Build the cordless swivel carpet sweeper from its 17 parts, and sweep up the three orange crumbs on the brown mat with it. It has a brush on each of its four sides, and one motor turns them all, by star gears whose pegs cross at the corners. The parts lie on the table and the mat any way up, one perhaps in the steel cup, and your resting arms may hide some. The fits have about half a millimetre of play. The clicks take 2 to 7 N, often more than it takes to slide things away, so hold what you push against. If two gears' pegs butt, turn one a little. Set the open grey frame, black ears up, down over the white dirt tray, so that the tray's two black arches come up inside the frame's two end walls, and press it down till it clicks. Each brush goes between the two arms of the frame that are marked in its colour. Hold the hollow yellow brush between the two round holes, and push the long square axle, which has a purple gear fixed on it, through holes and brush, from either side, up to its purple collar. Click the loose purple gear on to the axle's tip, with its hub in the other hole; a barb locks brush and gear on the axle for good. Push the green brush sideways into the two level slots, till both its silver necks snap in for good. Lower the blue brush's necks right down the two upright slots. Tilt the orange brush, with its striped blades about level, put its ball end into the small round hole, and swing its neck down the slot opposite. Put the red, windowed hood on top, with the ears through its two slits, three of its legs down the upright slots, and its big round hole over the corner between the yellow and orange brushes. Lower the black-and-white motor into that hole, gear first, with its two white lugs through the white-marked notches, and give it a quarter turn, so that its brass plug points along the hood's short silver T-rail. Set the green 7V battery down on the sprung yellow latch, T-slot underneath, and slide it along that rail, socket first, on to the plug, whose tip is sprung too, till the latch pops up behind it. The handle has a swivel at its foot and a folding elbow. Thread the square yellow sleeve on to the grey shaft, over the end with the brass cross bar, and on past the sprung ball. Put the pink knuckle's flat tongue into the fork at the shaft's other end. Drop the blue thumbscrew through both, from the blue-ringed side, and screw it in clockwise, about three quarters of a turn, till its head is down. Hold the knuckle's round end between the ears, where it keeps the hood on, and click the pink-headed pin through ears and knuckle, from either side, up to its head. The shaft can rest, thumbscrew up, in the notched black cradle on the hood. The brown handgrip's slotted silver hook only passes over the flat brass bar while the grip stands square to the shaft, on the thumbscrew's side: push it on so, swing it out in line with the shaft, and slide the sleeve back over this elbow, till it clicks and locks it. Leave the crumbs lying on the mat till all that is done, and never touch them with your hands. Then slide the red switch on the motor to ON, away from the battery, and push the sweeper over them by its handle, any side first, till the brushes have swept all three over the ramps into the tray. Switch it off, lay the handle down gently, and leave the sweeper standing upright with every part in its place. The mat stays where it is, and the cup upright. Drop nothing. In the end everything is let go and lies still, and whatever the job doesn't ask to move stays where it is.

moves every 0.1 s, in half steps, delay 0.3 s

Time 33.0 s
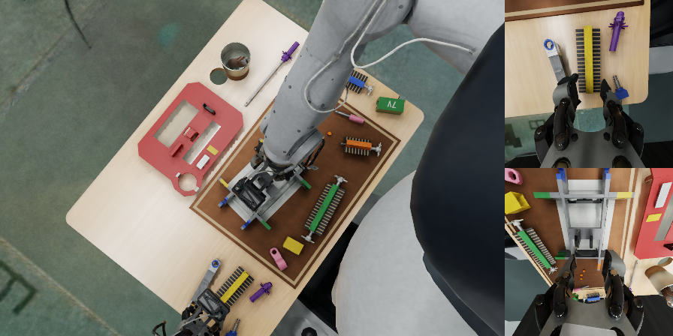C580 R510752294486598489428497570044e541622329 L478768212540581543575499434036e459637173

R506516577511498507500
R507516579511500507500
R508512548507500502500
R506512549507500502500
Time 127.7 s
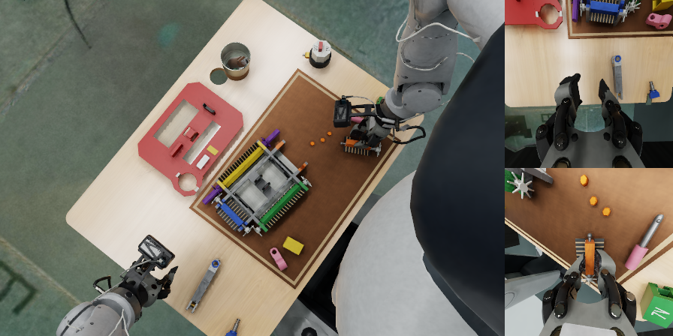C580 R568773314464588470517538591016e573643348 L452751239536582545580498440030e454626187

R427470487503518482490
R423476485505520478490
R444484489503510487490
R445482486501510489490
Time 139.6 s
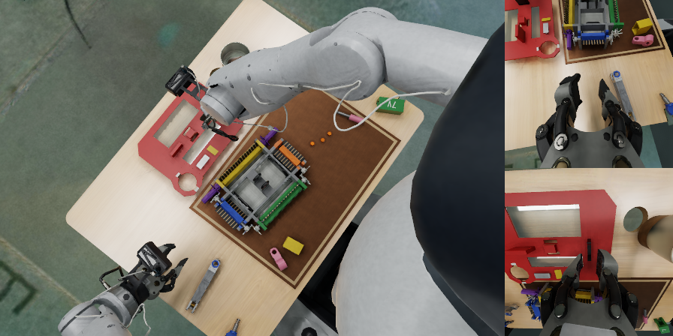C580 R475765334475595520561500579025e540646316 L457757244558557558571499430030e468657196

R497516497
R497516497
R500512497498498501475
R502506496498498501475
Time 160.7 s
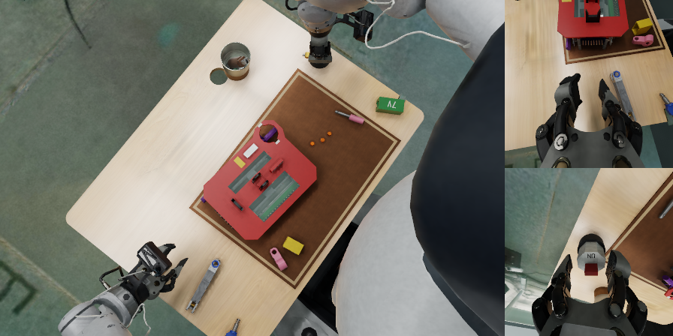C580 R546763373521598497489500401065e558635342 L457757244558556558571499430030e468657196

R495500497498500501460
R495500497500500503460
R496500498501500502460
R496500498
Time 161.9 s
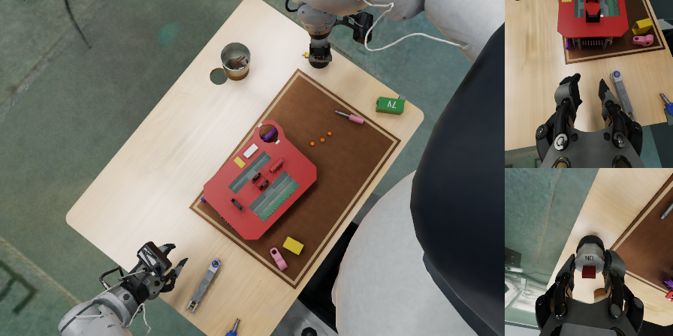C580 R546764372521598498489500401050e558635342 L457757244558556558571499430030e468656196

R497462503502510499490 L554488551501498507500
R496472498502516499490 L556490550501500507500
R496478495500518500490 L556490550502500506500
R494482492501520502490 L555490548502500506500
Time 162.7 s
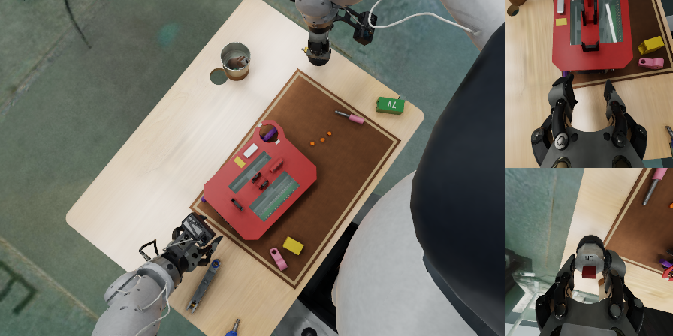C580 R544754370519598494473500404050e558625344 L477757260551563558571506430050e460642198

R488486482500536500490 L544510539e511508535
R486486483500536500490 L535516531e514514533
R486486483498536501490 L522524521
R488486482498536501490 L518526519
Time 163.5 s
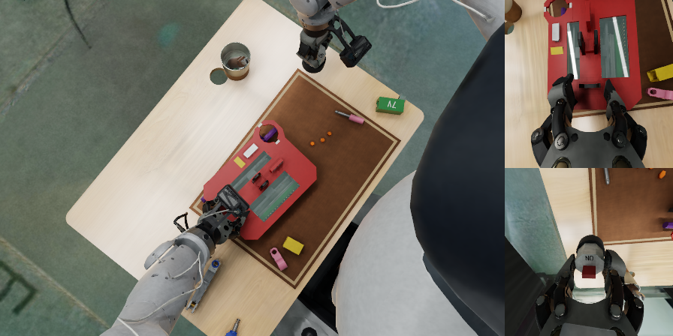C580 R540750363515598486431500428050e561621347 L491761274548565558571510430050e463645207

R488488482500536500490e505488503
R487490484502534499490
R485492481500536500490
R485494481500536503490
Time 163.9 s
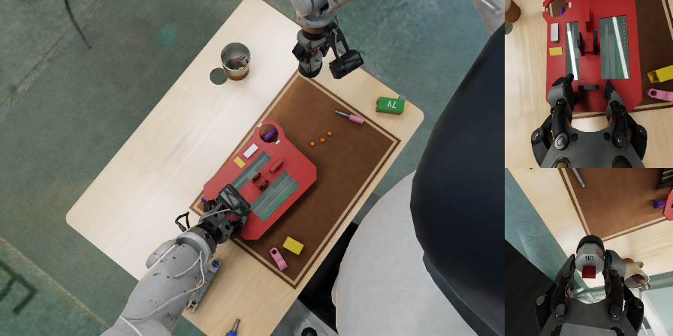C580 R537747359510598483414500450050e564618348 L491761274548565558571510430050e464646207

R485494481500536503490
R488494482498536501490
R488494482498536501490
R488494482500538500490
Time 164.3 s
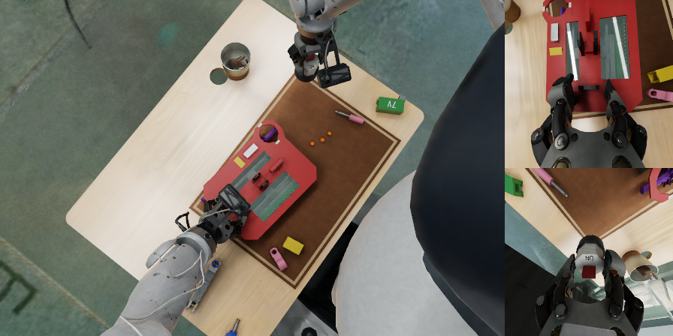C580 R534746355505598482404500474050e566617349 L491761274548565558571510430050e464646207

R486494480500538500490
R484494480498536501490
R485494481498534501490
R488496482500536500490
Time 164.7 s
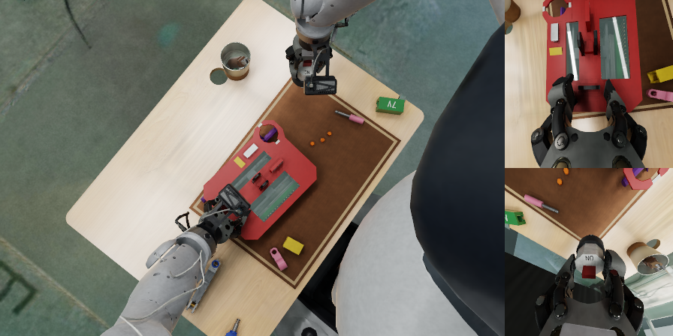C580 R532746351501598482400501501050e570617351 L491761274548565558571510430050e464646207

R489496480500536500490
R488496479498534501490
R486496480498534501490
R486498480500538500490e503498500
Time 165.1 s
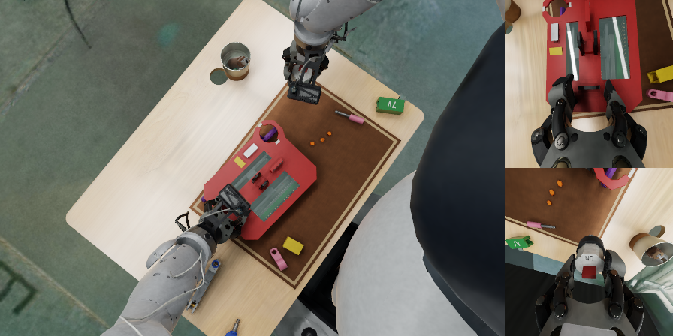C580 R529745348496598483404501528050e572617352 L491761274548565558571510430050e464646207

R488498479500538500490
R488496479500534500490
R484496480500536503490
R485496481498536501490
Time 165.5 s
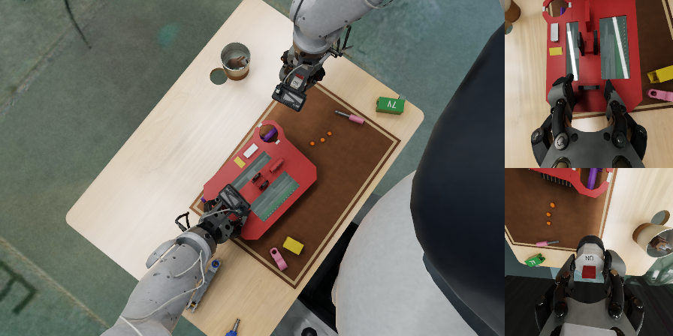C580 R527745344492598485415501553050e574617353 L491761274548565558571510430050e464646207

R488498479497536500490
R486498480500536500490
R488498479500536500490
R488498479498536501490
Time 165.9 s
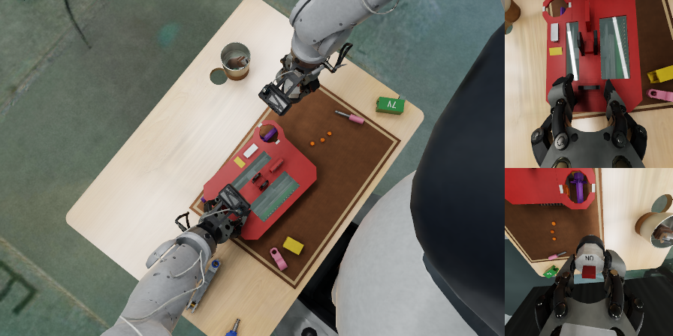C580 R525744341488598487429501571050e575618353 L491761274548565558571510430050e464646207

R486498480498536501490
R488498479500536500490
R487498477500536500490
R487498477498536501490
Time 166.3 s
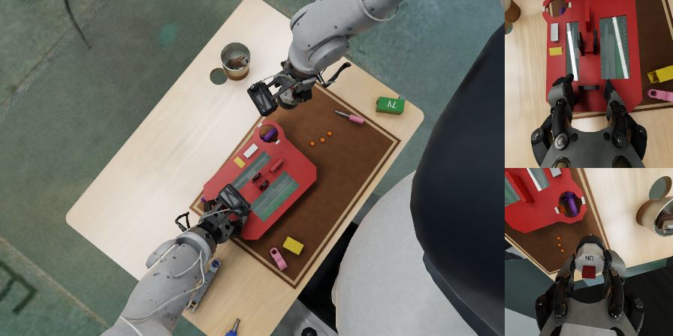C580 R522743337485599491454501589050e576619353 L491761274548565558571510430050e464646207

R486500480498536501490
R488500482500536500490
R488498479500536500490
R487498477497534500490
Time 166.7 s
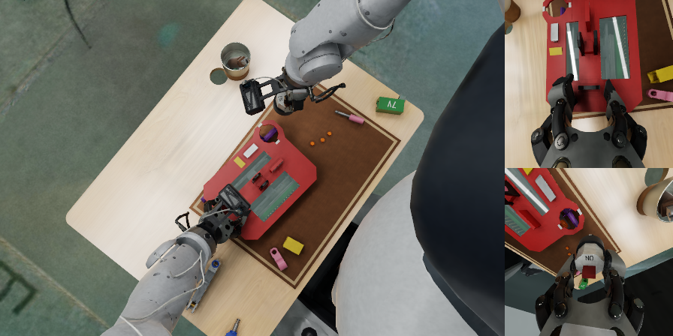C580 R519743333484599496480501598050e576622353 L491761274548565558571510430050e464646207

R485498479498534501490
R485498481500536500490
R485498476500536500490
R484498477498536501490
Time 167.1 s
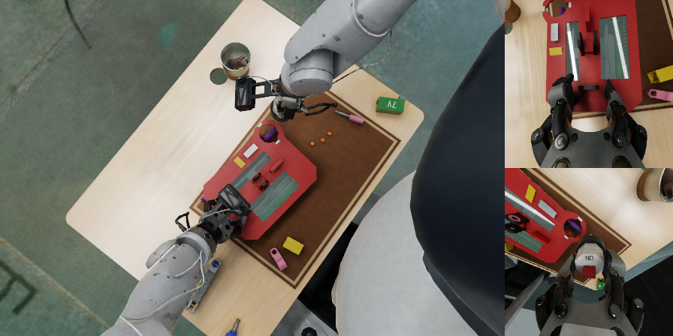C580 R517742329484599500506501600050e576625353 L491761274548565558571510430050e464646207

R487500477498534501490
R486500480500536500490e491520492
R487500477500536500490e488522492
R484498480501534502490
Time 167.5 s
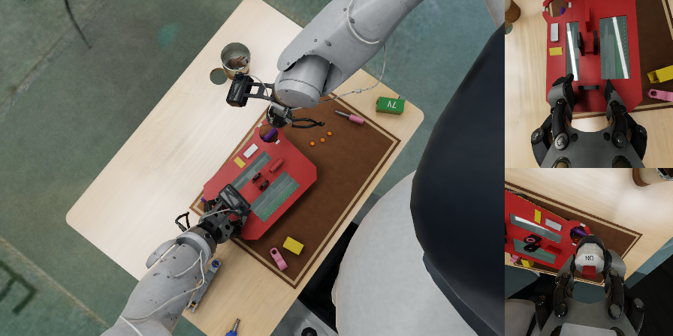C580 R515742326485599504530501595050e575629352 L491761274548565558571510430050e464646207

R485500481500534500490
R488502482498534501490
R489508486498526501490
R494514489500520500490e482508491
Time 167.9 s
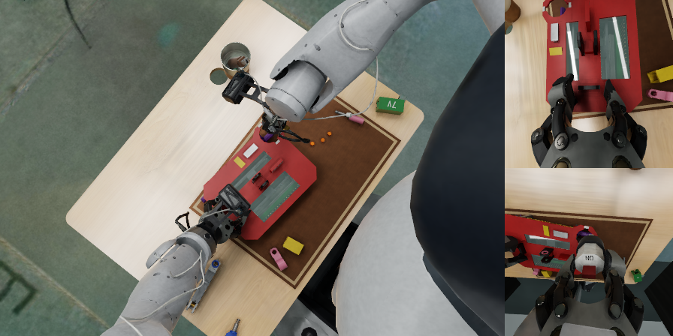C580 R513742321487599508556500583050e574635351 L491761274548565558571510430050e464646207

R496518498502512499490e474494493
R495516504
R495514509
R498514507
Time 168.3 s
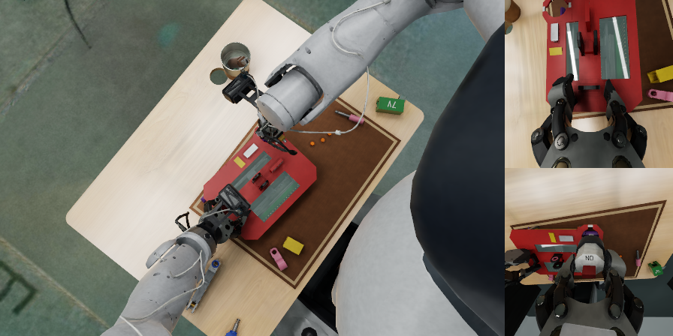C580 R512744318489599509570501571050e573640349 L491761274548565558571510430050e464646207

R501516504e478482495
R503516503e472478494
R496512511
R495506509
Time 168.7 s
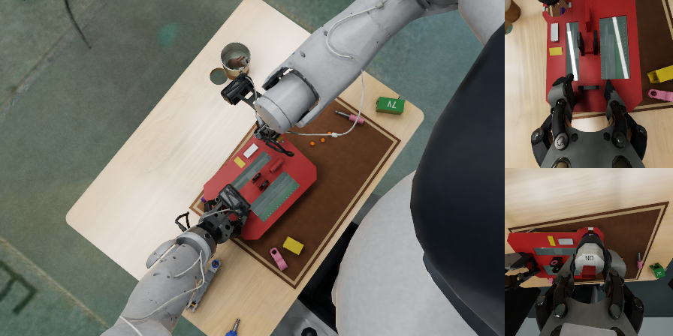C580 R511746318489599509571501571050e570640348 L491761274548565558571510430050e464646207

R497504505
R498502504e490488498
R499502506e492488499
R498498510
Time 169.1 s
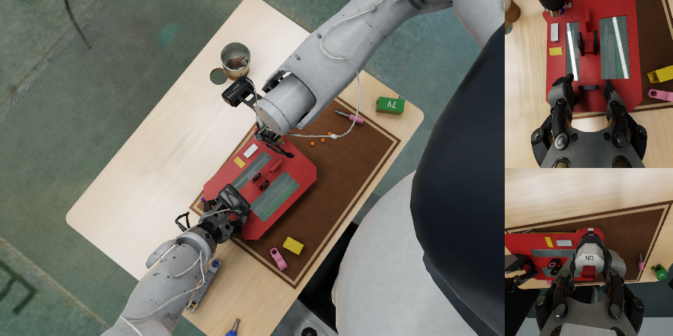C580 R511748318489599510570501571050e567638347 L491761274548565558571510430050e464646207

R498498507
R497498505
R497498505
R497498505
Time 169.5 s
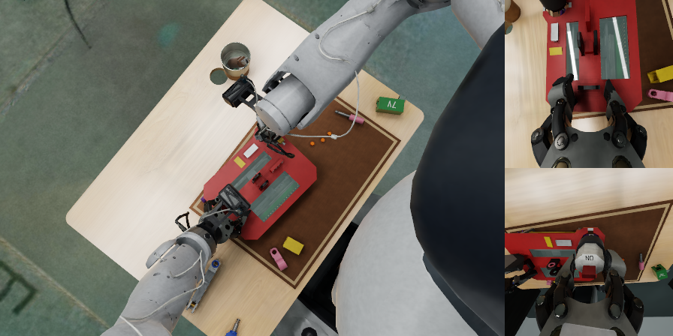C580 R511749318489599510570501571050e566637346 L491761274548565558571510430050e464646207

R497498505
R497498505
R498500504
R498500504
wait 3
R500502503500498503490
R498504501
R501506502
R501506502500500503490e485482497
R502506499e482480497
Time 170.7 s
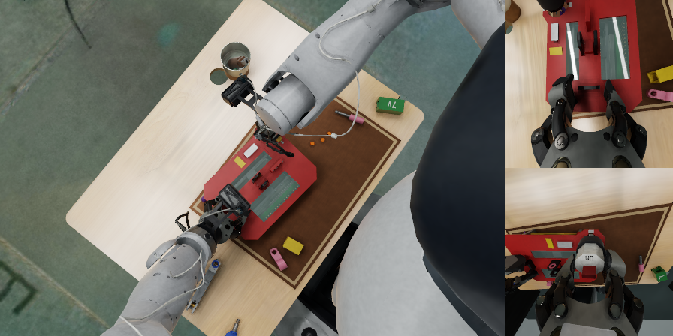C580 R511749318488599510570501572050e565636346 L491761274548565558571510430050e464646207

R501504504501496502490
hold
hold
hold
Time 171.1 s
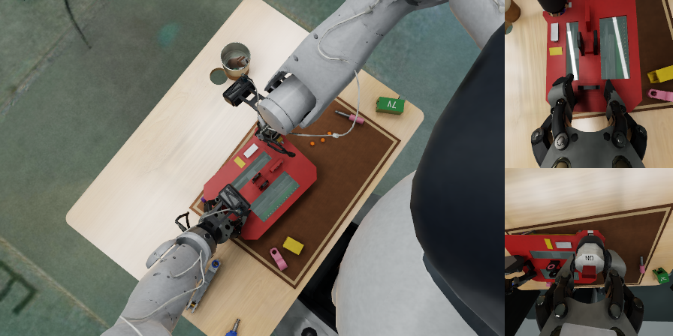C580 R511750319486599510570503572050e564634346 L491761274548565558571510430050e464646207

hold
R500500500
R500502500
hold
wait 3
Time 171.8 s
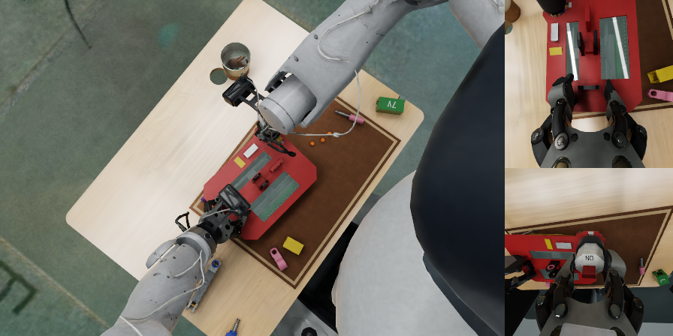C580 R511750319486599509569503572050e563634346 L491761274548565558571510430050e464646207

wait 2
R500504497 L500500500498500501460
R500508497 L500500500498500501460
R502510499 L503498500500500500463
R502510499 L502500499500500500462
R502510499e484490493 L502500499500500500462
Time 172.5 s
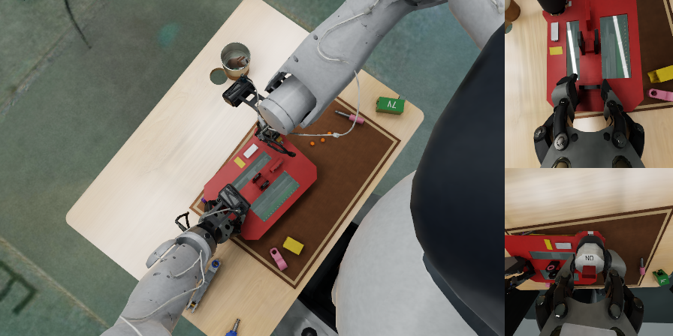C580 R511751319486599509569503572050e563634346 L491762274548566558571510430039e464646207

R500510500e480488491
hold
hold
hold
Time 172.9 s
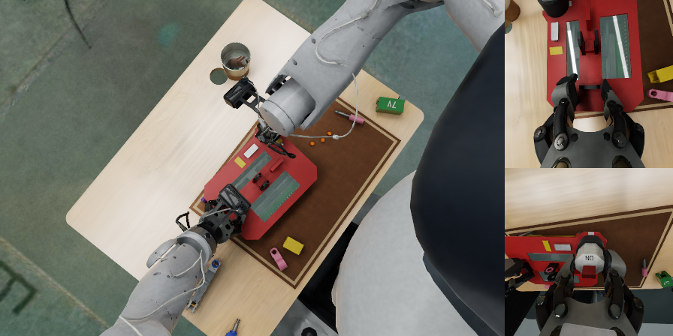C580 R511753318486599509569503572050e562635345 L491761274548566558571510430039e464646207

hold
R501502502498516501490
R501500502498532501490
R501500502500540500490
R501500502500540500490e503514497
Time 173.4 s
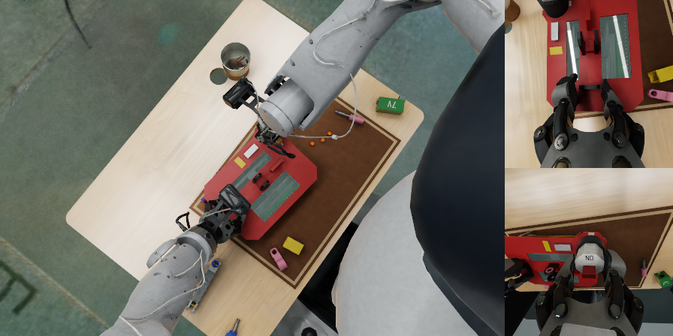C580 R511753318486599510571503571050e561634344 L491762274548566558571510430039e463646207

R501502502498538501490e497508497
R500500503500536500490
R500500500500538500490
R500500500500540500490
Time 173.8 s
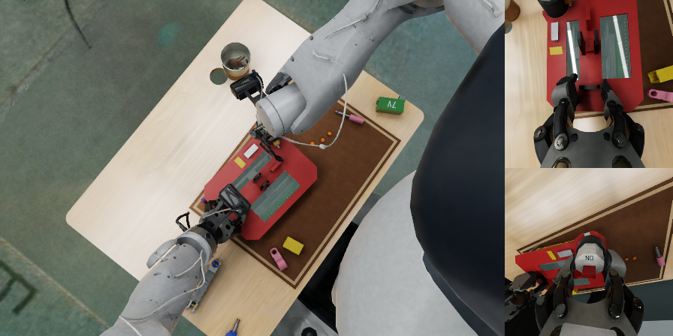C580 R511753318489599513587504549050e563638345 L492762274548566558571510431039e463646207

R500500500500540500490e496506495
R500502500500538500490e492502493
R500500503500536500490
R501500502500538500490
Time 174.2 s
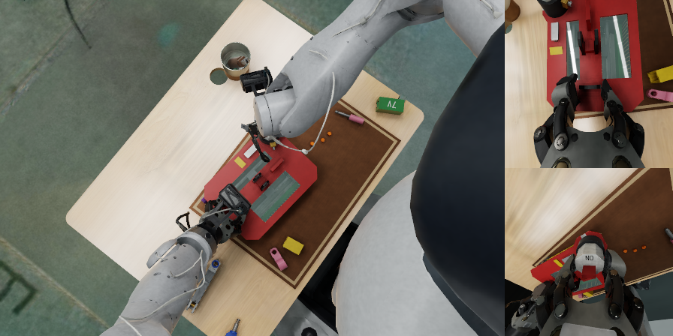C580 R511753318493599516597504522050e564641344 L492761274548566558571510430039e463646207

R501500502500538500490
R500500500500538500490
R500500500500538500490
R500502500500538500490
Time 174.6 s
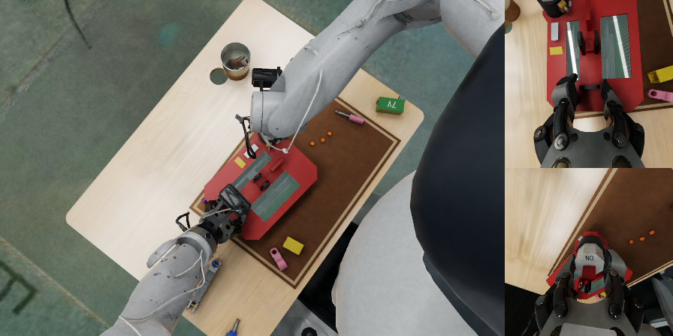C580 R512753318497599517600503498050e563643343 L492761274548566558571510430039e463646207

R500500500500538500490
R500500500500538500490
R500500500500538500490
R500500500500538500490
